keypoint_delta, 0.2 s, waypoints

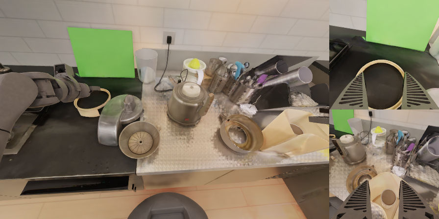R 585 304 266, -34 71 62, 87 0 49, 83. L -374 455 489, -17 66 73, 96 -6 28, 103. Camera 563, 6 76 64, 100 -7 0

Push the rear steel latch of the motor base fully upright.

R500500500496500498504500502 L526498501513498498501499506
